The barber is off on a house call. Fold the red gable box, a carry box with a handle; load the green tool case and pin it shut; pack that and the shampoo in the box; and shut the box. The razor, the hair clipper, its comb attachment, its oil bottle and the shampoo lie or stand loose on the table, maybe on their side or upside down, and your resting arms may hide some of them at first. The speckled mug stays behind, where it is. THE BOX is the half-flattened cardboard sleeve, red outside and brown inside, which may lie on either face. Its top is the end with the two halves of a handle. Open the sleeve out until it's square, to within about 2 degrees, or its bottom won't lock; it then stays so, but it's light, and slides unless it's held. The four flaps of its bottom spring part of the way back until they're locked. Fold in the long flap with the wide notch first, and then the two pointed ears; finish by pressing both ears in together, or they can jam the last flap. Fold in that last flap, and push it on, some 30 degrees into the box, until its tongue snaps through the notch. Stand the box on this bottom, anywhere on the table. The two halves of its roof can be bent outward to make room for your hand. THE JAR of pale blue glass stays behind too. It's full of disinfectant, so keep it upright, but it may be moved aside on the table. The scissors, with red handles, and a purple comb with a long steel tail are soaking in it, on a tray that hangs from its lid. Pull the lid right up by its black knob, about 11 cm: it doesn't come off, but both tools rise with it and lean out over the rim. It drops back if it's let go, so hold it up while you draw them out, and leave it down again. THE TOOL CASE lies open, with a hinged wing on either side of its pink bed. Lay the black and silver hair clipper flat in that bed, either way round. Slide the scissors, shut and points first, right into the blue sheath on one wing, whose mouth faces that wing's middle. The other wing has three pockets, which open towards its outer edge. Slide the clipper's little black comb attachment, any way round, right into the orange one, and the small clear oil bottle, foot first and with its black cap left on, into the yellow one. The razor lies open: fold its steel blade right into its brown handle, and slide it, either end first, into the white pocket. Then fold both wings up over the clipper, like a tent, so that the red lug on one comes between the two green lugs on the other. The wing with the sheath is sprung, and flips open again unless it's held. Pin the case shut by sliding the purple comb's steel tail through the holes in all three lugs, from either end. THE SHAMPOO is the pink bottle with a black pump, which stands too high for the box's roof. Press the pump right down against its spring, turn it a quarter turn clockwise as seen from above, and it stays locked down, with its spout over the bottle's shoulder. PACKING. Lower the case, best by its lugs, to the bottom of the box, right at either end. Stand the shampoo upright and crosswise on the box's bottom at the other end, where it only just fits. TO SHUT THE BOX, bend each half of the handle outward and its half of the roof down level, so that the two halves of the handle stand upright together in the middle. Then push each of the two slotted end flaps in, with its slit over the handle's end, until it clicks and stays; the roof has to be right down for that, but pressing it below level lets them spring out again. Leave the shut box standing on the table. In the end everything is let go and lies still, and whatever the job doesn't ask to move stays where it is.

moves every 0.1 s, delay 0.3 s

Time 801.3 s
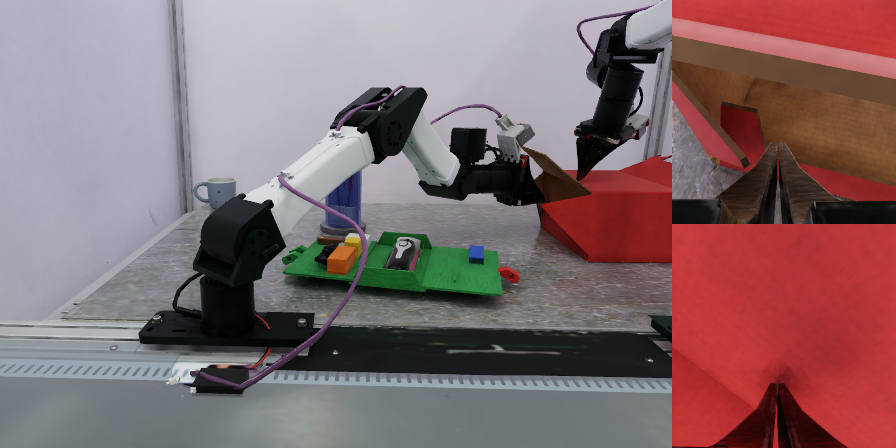C515 R618540493494597525561523424000 L607552504597503524524500403000

R515510487493502494500 L498497502
R515510487492502494500 L499503500
R515510486492502494500 L499520497496501504500
R515510487492502494500 L499532497493501505500
R515510487493502494500 L499534497493501506500
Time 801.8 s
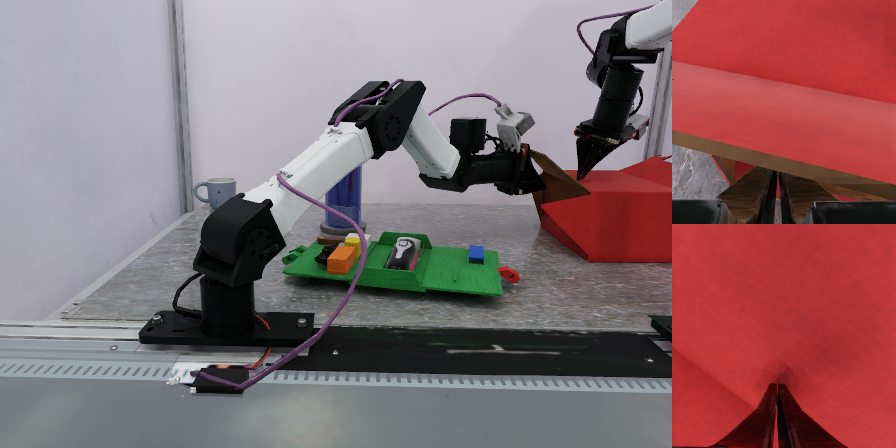C515 R618540493494597525561523424000 L607544505597498526526504404000

R515510486492502494500 L499533497493501505500
R515510487492502494500 L500532497494501505500
R515510487492502494500 L500528497495501504500
R515510487492502494500 L500525497495501504500
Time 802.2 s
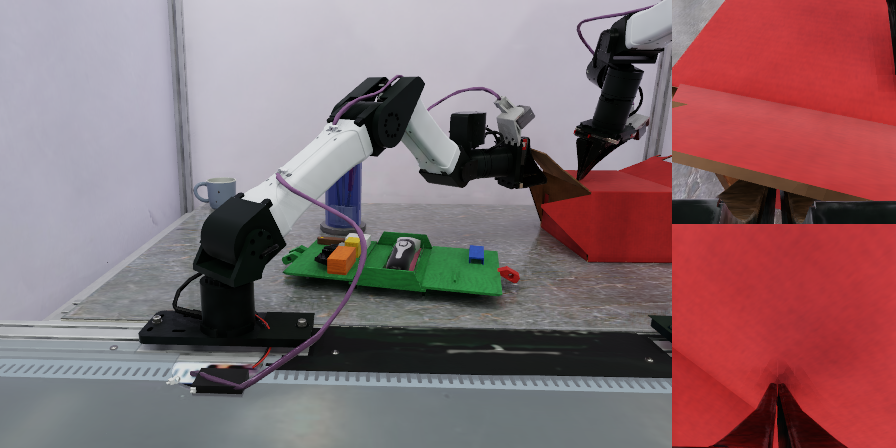C515 R618540493494597525561523424000 L607542505596498526526504404000

R515510487493502494500 L499517498497501502500
R515510487492502494500 L500505499
R515510487492502494500 L500497499
R515510487492502494500 L501495499
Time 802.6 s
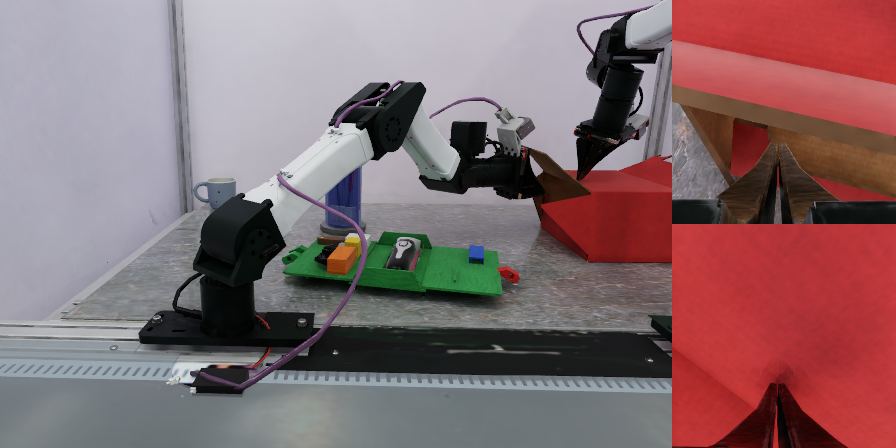C515 R618540493494597525561523424000 L607549505596503526526501403000

R515510487493502494500 L501495499
R515510487493502494500 L495495498
R515510486492502494500 L490494497
R515510486492502494500 L485494495
R515510487492502494500 L483487495
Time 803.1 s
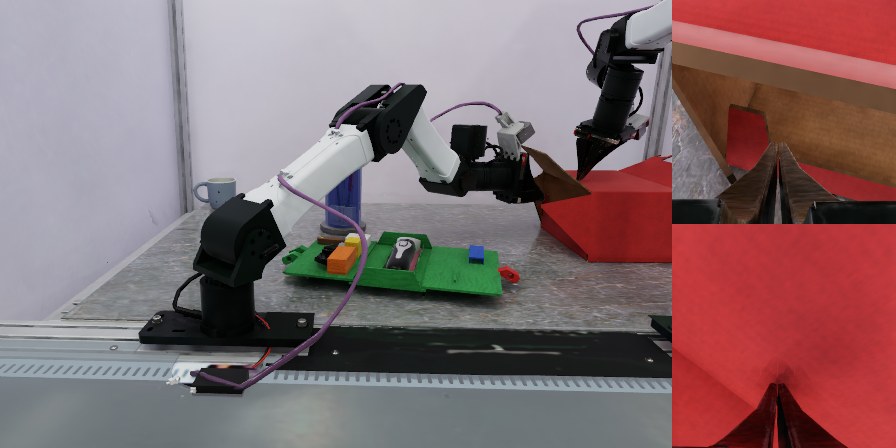C515 R618540493494597525561523424000 L607551505597504526526501403000

R515510487492502494500 L482471498504500497500
R515510487492502494500 L482456500506500494500
R515510486492502494500 L483448500508500493500
R515510487493502494500 L484449499508500493500
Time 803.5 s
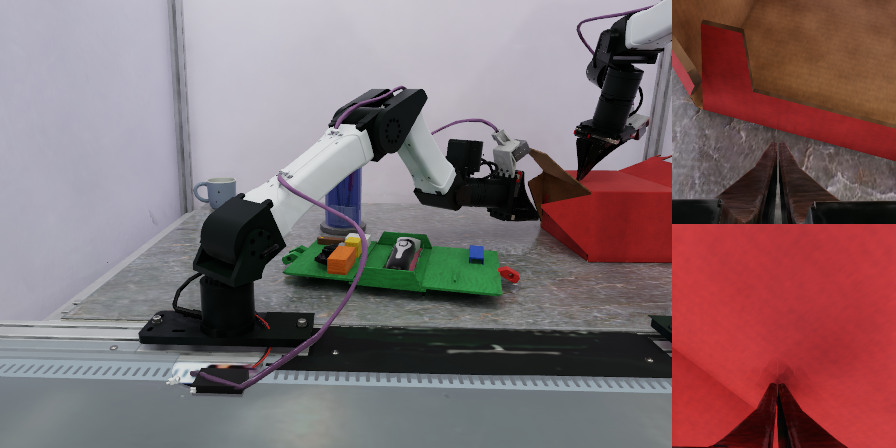C515 R618540493494597525561523424000 L602562501596511525525496403000

R515510487492502494500 L484457501507501494500
R515510486492501494500 L484465502506501495500
R515510485492502494500 L486471508506502496500
R515509484492502494500 L489474511505503496500
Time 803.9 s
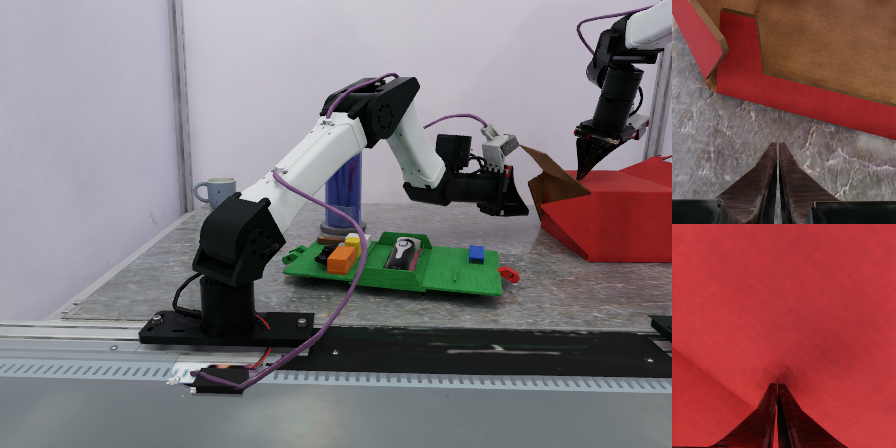C515 R618540493494597525561523424000 L598557501596509525525497403000

R515509483492502494500 L494474515505503496500
R515509482492502494500 L500476517505503496500
R515509480492502494500 L506480517505502497500
R515509479492502494500 L508495516
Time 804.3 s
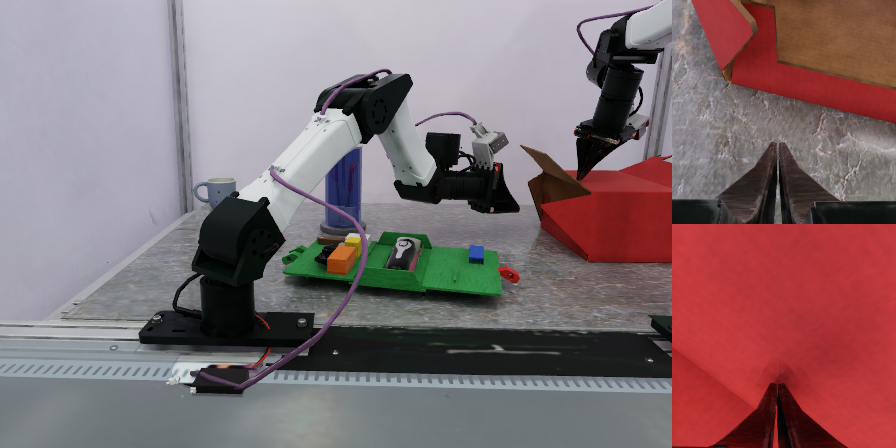C515 R618540493494597525561523424000 L593555504597507523524498403000

R515508478492502494500 L509509512
R515508477492502494500 L509515510497501502500
R515508477491502494500 L507511508497500502500
R515508476491502494500 L507505506
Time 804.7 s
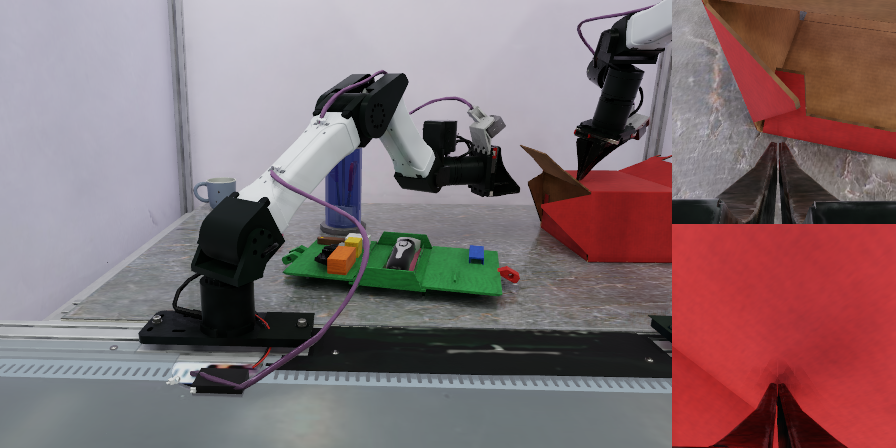C515 R618540493494596526561524424000 L596548509598501522522503402000

R515508476490502494500 L508501504
R515508476490502494500 L510499504
R515508476490502494500 L509500504
R515508474490502494500 L506503503
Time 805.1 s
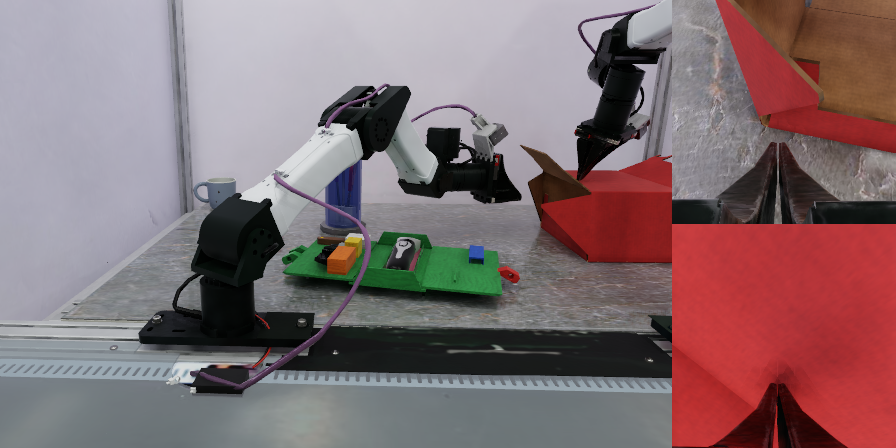C515 R618540493494596527561525425000 L598551511598502522522501402000

R515507473490502494500 L505504500
R515508474490502494500 L505503499
R515508476490502494500 L504500499
R515508477490502494500 L505500499
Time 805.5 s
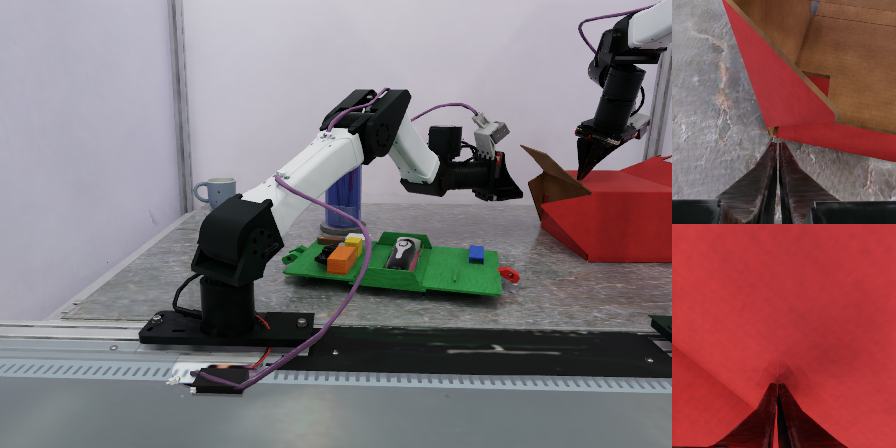C515 R618540492494596527561525425000 L599551512598502522522501402000

R515508477490501494500 L504500499
R516508477490502494500 L503500500
R515508477490502494500
R515508477490502494500
